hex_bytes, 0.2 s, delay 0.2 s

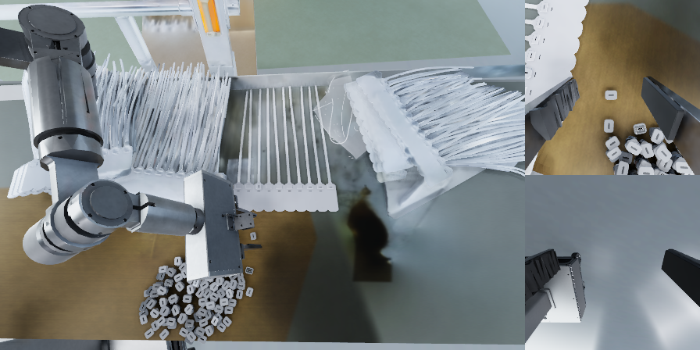R 42 446 -540, 1 100 1, 33 0 -94, 96. L -27 499 98, 49 87 8, 16 0 -99, 59. Camera 556, -1 91 42, 100 1 0

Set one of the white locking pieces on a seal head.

8008008008008008000007DD7FF843800800800C35
